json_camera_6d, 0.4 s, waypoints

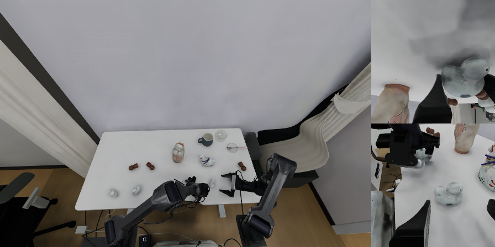R 234 385 967, -86 7 51, 28 -75 59, 88. L -10 415 987, -47 27 84, -51 70 -51, 63. Camera 1057, 1 -63 -78
{"right": {"position": [0.234, 0.385, 0.967], "rotation": [-0.427, -0.652, -0.626, 0.285, -0.754, 0.592], "gripper": 0.088}, "left": {"position": [-0.010, 0.415, 0.987], "rotation": [0.721, 0.665, 0.192, -0.505, 0.695, -0.511], "gripper": 0.063}}

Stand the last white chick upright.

{"right": {"position": [0.234, 0.385, 0.967], "rotation": [-0.427, -0.652, -0.626, 0.285, -0.754, 0.592], "gripper": 0.088}, "left": {"position": [-0.005, 0.395, 0.964], "rotation": [0.769, 0.632, 0.095, -0.544, 0.725, -0.423], "gripper": 0.022}}
